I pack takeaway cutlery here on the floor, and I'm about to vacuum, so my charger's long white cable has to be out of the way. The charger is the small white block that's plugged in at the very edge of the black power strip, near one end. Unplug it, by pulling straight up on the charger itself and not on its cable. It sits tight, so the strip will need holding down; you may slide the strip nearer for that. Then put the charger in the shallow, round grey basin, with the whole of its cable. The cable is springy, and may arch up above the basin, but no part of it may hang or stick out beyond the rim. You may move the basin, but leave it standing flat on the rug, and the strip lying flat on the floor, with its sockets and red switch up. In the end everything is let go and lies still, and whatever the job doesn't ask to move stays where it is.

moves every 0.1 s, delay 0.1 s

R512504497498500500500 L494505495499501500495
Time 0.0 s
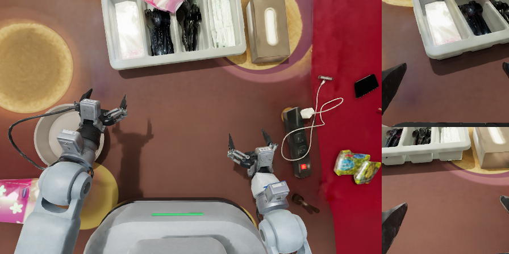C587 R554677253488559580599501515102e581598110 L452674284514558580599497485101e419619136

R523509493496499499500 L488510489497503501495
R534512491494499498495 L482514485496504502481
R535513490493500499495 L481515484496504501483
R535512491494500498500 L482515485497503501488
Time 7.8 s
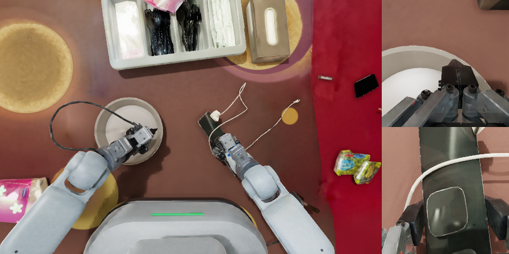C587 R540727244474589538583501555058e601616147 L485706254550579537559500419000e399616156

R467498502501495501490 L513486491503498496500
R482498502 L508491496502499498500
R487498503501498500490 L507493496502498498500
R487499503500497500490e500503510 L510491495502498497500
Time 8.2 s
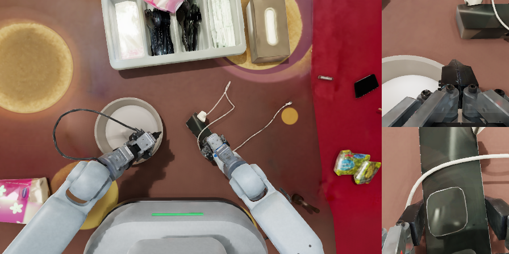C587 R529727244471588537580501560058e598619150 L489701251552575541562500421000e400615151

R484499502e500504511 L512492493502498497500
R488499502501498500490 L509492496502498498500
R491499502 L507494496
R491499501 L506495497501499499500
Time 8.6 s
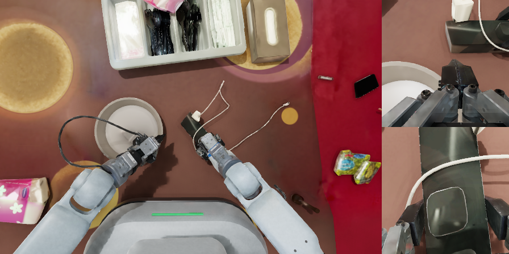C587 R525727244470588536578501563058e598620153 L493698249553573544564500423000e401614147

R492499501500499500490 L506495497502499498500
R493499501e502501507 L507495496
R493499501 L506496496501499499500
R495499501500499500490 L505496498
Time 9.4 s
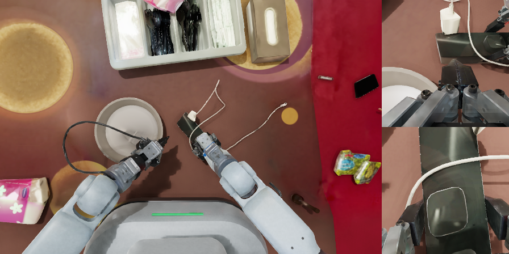C587 R521727244470588536577501564058e598621155 L496696247554570546565500424000e402614144

R498499500
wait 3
R499499499501495501490 L499500496
R499499497501491501490 L498500493
R502500496500486499490 L497501488499501502500
R502500496500483499490 L496500486498501503500
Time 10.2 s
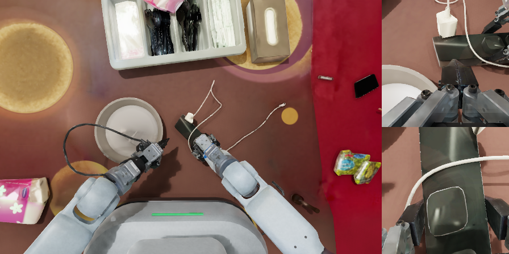C587 R520727242465588532571502571058e601620158 L496696245554571546565500424000e402613142

R502500496501481499490 L497499483498501502500
R503501495501480499490 L496500482498501502500
R502501494501480499490 L496501481498501502500
R502500495501481499490 L496500481498501502500
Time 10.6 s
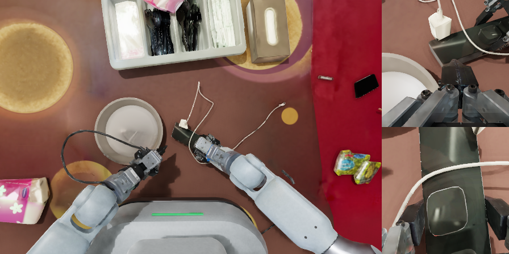C587 R520727239458588522548501588058e609616168 L494696239552574543564500423000e400610140

R502500495500482500490 L497500482498501502500
R502501496500484500490 L497500485498501502500
R504501499501489499520 L498500489
R503501500501493499520 L498500493
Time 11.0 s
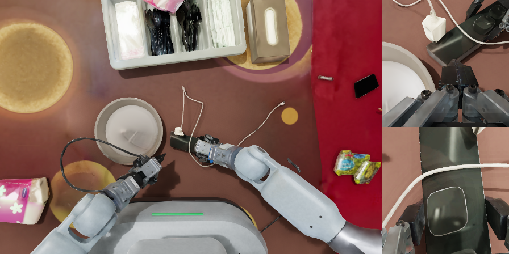C587 R520727237454588511526501597059e613614176 L493696232550576541563500422000e398607137

R503500500500497499518 L499500497
R505501499500499499506
R509495498
R511488498
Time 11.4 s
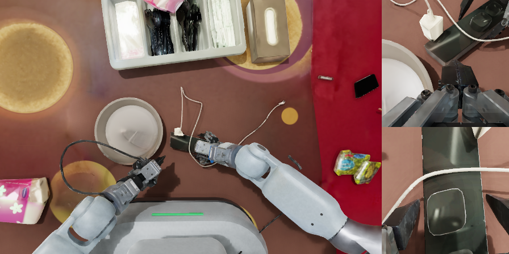C587 R520726237453588510521501598077e614612178 L492697231550577540563500422000e398606137

R517479497500501500500
R520472497500503500500
R527473502500510500500
R529474507501516502500
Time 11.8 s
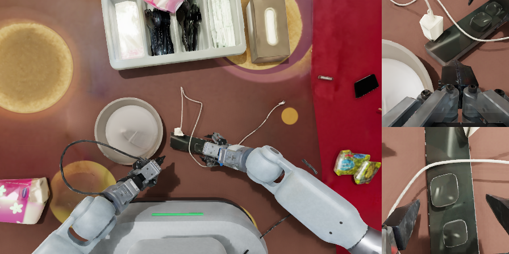C587 R526717236453588511525501597077e620606174 L492697231550577540563500422000e398606137

R537481512501525502493
R542487516501531502493
R544490516502534503490
R545491517503536503493
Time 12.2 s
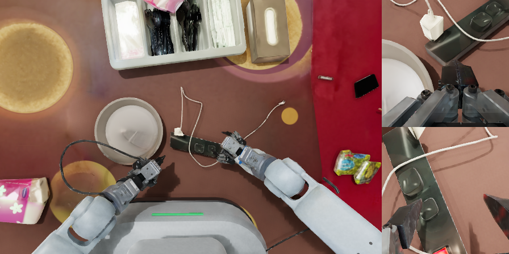C587 R540709243457585531560501580071e625598162 L492696231550577540563500422000e398606137

R546491516502536502490
R544490516502536502493
R544492519502536501490
R543495519501536500493e472518474
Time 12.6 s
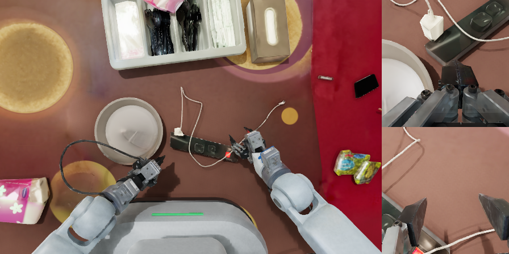C587 R557705251477582552592501538060e619599148 L492696231550577540563500422000e398606137

R544501521497537499491e466529487
R543506522494536499494
R543509528493536501491
R545512528491537502493
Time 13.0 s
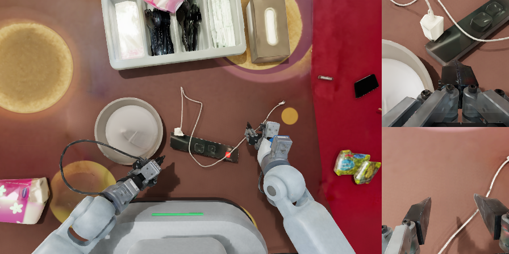C587 R574706259506586551599502485050e604611143 L492696231550577540563500422000e398606137

R547512529491537503490e461539541
R545512530492537504493e472531553
R547511529492535504490
R541512526493534507493
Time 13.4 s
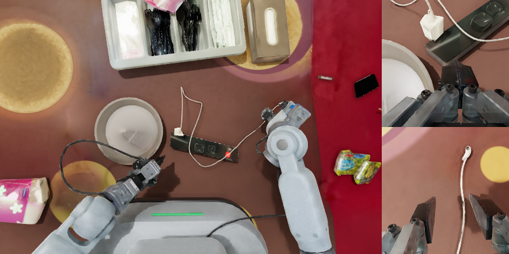C587 R591711270524592531577501437040e588627158 L492696231550577540563500422000e398606137

R535510520495528505494e493508549
R528508515496521504500e508500539
R518505507497510501500
R508502502499503500500
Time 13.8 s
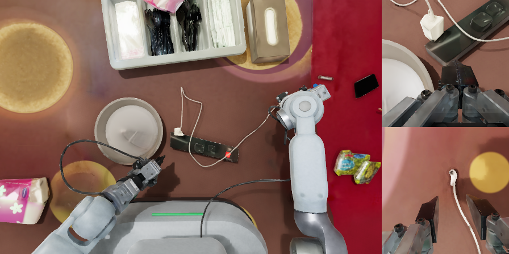C587 R602714278525596516550501414033e583631175 L492696231550577540563500422000e398606137

R503502497
R503502497
R503502497
R503502497
R502501498
hold
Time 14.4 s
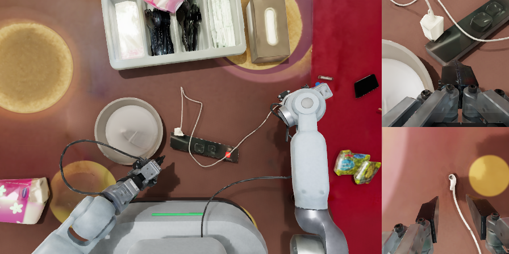C587 R604715278525596515549501413033e583631177 L492696231550577540563500422000e398606137

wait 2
R504509501500504500495
R507518502500508500495
R507522504500510500493
R506519505500509500500e500499515
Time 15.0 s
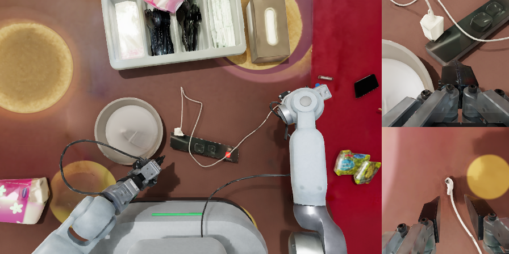C587 R606719278526596513543501409029e582631179 L492696231550577540563500422000e398606137

R504513504500506500500e504498512
R504510503
R502510503
R502509502
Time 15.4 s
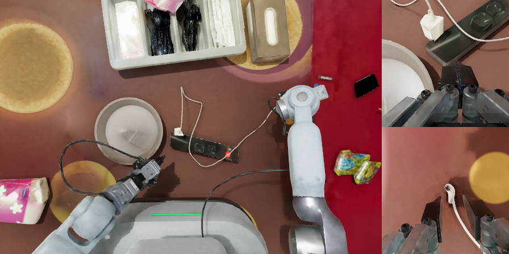C587 R608725279526596511536501407025e582631183 L492696231550577540563500422000e398606137

R502507503
R502505503
R502505503
R502505503
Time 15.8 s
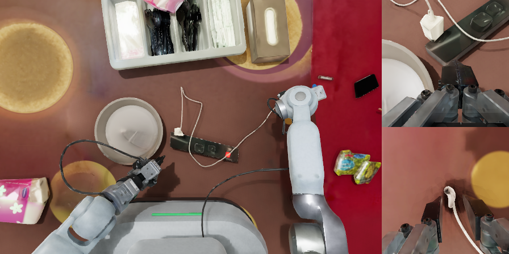C587 R608728280526596511536501407025e582631184 L492696231550577540563500422000e398606137

R502505503
R501502502500500500475e506498503
R501500502500500500475e506498502
R501499502500500499485
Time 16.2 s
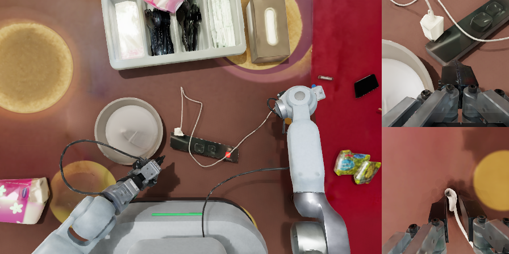C587 R609730280526596511535501407013e583631185 L492696231550577540563500422000e398606137

R499499502500500499490
R499499502500500500490
R498499502500500500490
R498499501
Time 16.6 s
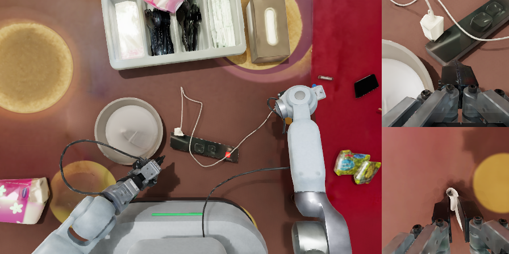C587 R609730280527596511535501406011e584630185 L492696231550577540563500422000e398606137

R499500501
hold
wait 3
R496496502500499500490
R493493504500498500490
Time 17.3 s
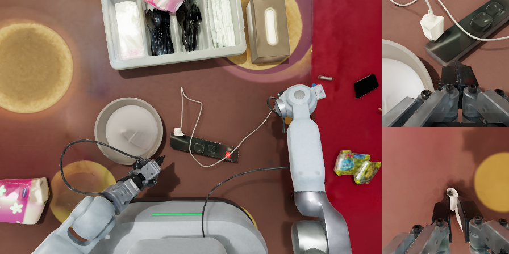C587 R609730280527596511535500406011e583630186 L492696231550577540563500422000e398606137

R484489508501495500490
R478486510500494500490
R463488513500490500490
R453491517501487500490
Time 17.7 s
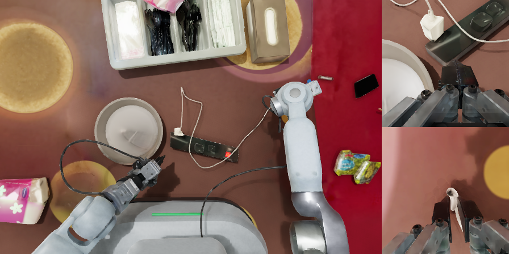C587 R602726283526596512542500409011e582631186 L492696231550577540563500422000e398606137

R442493519500485501490
R439495520500484501490
R436495521501484500490
R436497519500484500490e493499518
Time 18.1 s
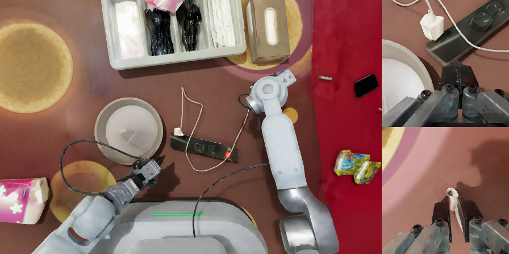C587 R579723290523596518560501420011e577632190 L492696231550577540563500422000e398606137

R435499515500483500490e496497520
R440501513500483499490
R438504509500484500490
R436505508500484501490
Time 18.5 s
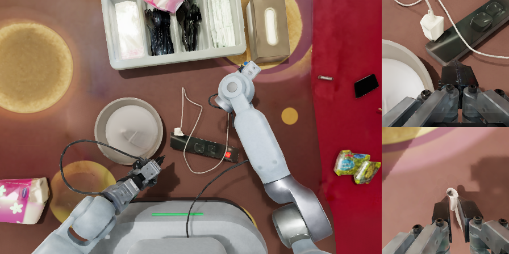C587 R553723296518596523577501436011e573631197 L492696231550577540563500422000e398606137

R442506506500484500490e492495522
R447507506500486500490e494493525
R462508505500489499490
R471510502499492500490
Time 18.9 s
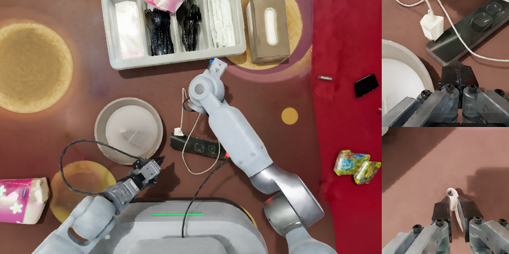C587 R530725299512596526588501453011e568630205 L492696231550577540563500422000e398606137

R482510500499495500490
R489509501500497499490e503494515
R495506500500498499516e509493514
R501502501500498499516
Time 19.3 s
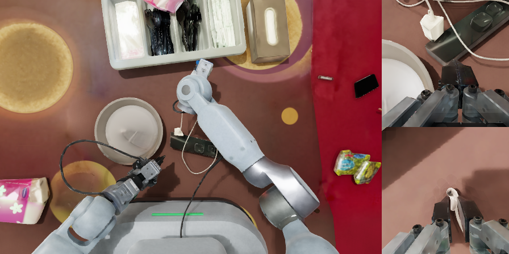C587 R522729299510596527591501459011e565629209 L492696231550577540563500422000e398606137

R501497500500499500513
R500493498500500500505
R498482494500499500506e515497500
R497474490500499500505e519497499
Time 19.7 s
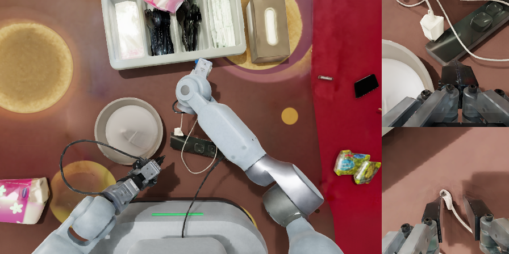C587 R522727299511596527592501460026e568628210 L492696231550577540563500422000e398606137

R497467489502493499508
R494464485503488500506
R498469475505478500507
R499471471507469500505e561482486
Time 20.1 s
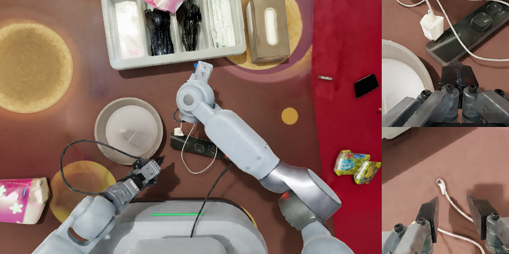C587 R521714294508595531596500473034e579626208 L492696231550577540563500422000e398606137

R502474467507465500507e570471491
R500473468508463501505
R500473468508462502506
R499476465507462502500e559447502
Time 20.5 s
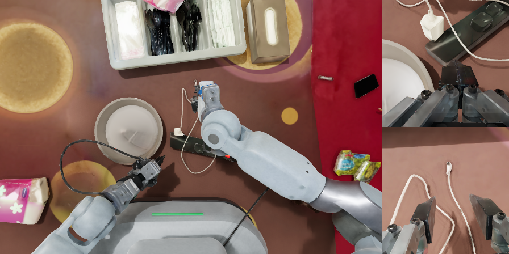C587 R522704282489590541597501524041e605614203 L492696231550577540563500422000e398606137

R498480466507463503506e550445506 L501501500
R496483467507463504505
R496488466505463505507 L504507503
R495490467504463506505 L506512505
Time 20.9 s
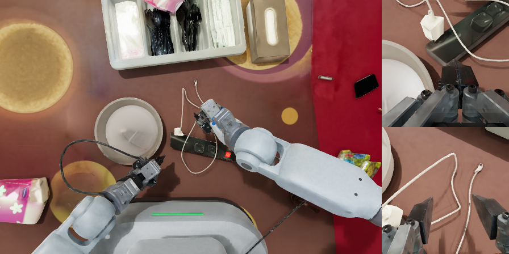C587 R520696268461584537570501572048e623595204 L493697231550576541563500422000e398607137

R496493471504466506507 L509519508
R497496473503468505505 L512523510
R495505479501475503500 L513526511
R493513487501482502500 L513526511
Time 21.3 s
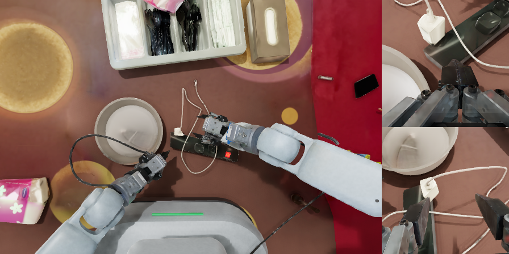C587 R517693255439578516526501596054e628585206 L497704235550576541563500422000e403612140

R487519490500487501500 L512526511
R487523492500490500500 L512525510
R489519494500493500500 L509520508
R493516496500495499500 L507516505
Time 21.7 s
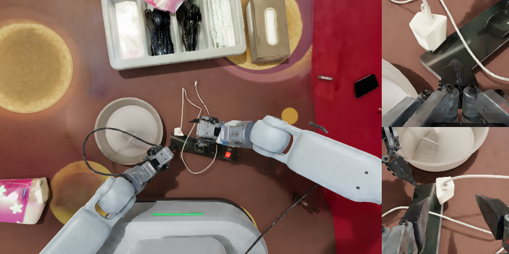C587 R511700251436577504507501600055e624589212 L501713240550576541563500422000e409619145

R497509498 L504509502
R499503499e499505497 L502504500
Re501503495
hold
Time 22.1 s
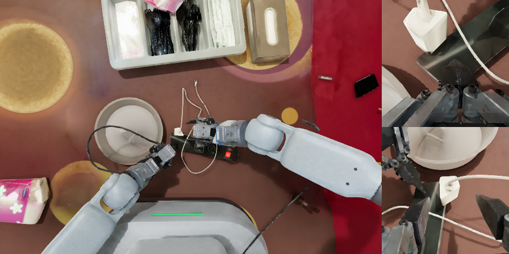C587 R509703250436577502504500600055e622591213 L503716241550577541563500422000e411621147

R502501500
R502501500
hold
hold
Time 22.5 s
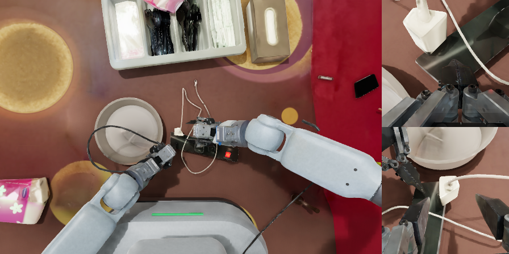C587 R510703250436577502504500600055e622591213 L503716241550577540563500422000e411621147

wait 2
L502502500
L503505500
L504506500
L501504500
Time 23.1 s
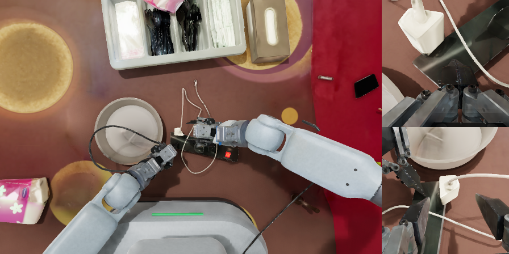C587 R510703250436577502504500600055e622591213 L504718241550576540563500422000e412621147

L500503500
L499505500
L499505500
L499505500
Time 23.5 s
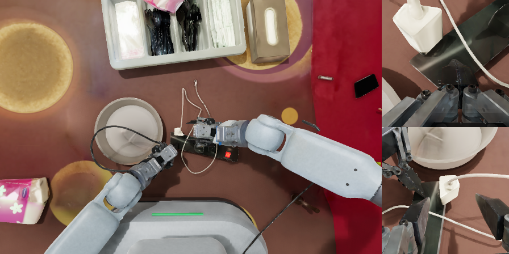C587 R510703250436577502504500600055e622591213 L504719241550576540563500422000e413622148

L499505501
L500500500
L500500500500500500500
hold
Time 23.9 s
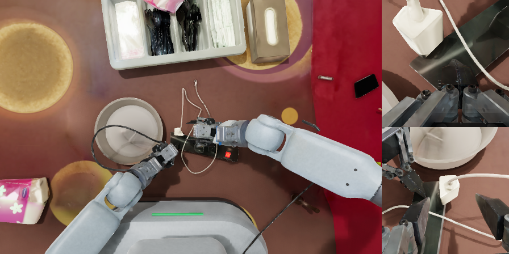C587 R510703250436577502504500600055e622591213 L505719241551576541563500422000e413622148

hold
R494508500
R489516501
R485519500
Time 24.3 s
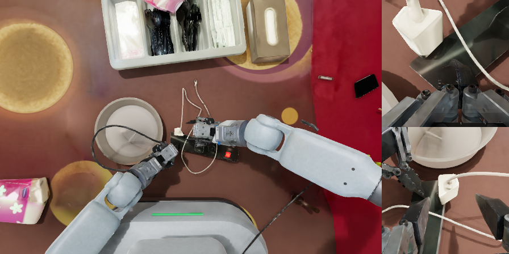C587 R509705251437577502504500600055e621593213 L505719241551576541563500422000e413622148

R488518499
R490515499
R493510499
R494508499
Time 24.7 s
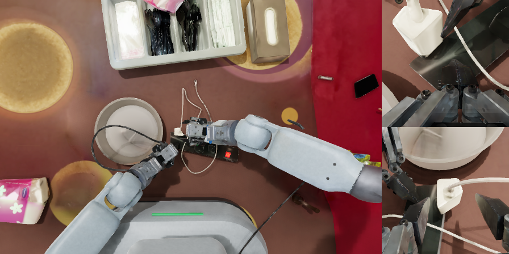C587 R504711251436577502504500600055e616598215 L505719241551576541563500422000e413622148

R494508499
R493507499
R494506499
R495506500
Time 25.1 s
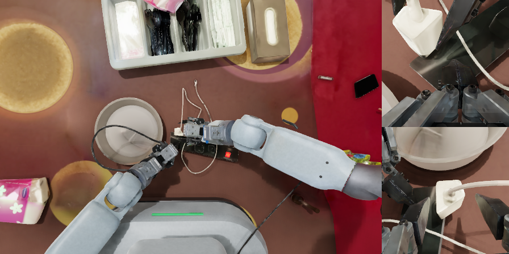C587 R502714251437577502504500600055e614600216 L505719241551576541563500422000e413622148

R495506499
R495505499
R497503499500500500460
R498501499500500500460
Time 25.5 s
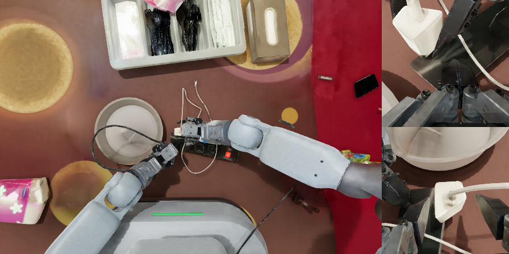C587 R501716251437577502504501600050e612601216 L505719241551576541563500422000e413622148

R498500499500500500460
R498500500500500500472
R498500500500500500472
R498500500500500500472
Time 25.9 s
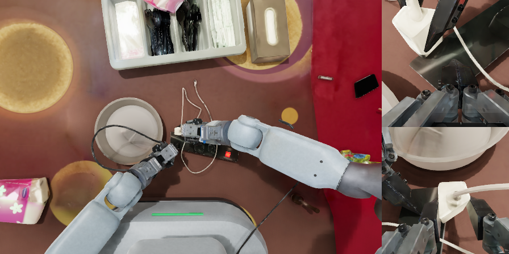C587 R501716251437577502504501600029e612601216 L505719242551576541563500422000e413622148

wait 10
R499497500
R499493500
R499489500
R498485501
R496481502 L498500502
